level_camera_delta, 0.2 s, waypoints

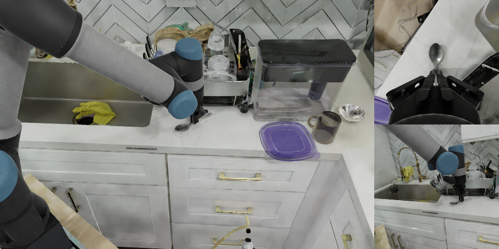R 24 766 811, 7 100 5, -62 0 79, 6. Camera 796, 0 70 71, 100 0 0

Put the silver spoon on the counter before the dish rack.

R492467471500500500494
